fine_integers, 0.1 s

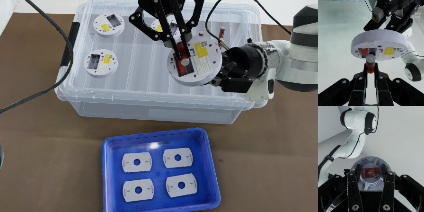R 340 -29 454, -52 73 44, -78 -62 12, 45. L 332 1 519, -67 -38 -64, 24 -93 29, 13. Camera 1 13 910, 50 4 -87, 7 -100 -1
34013,-2862,45419,-11748,7145,20280,4534,33207,56,51880,25500,1582,-10681,1309

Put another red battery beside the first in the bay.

34020,-2865,45431,-11748,7144,20280,515,33308,-100,51925,25506,1474,-10733,17
